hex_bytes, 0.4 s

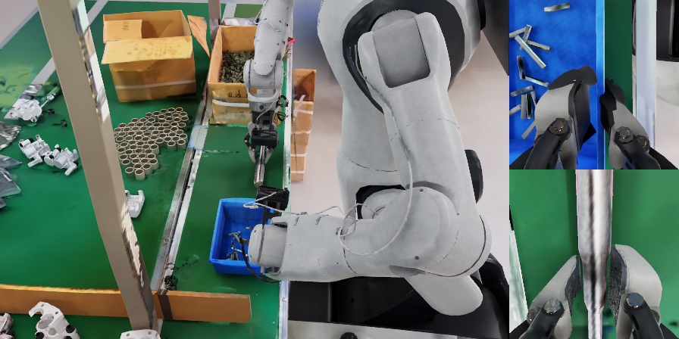R 15 892 1067, -3 91 -42, -100 0 8, 21. L 29 859 735, -5 73 68, 99 14 -8, 2. Camera 911, 0 65 76, 100 0 0

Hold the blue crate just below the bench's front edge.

800800800800800800FFF8048088237FA815806FFF
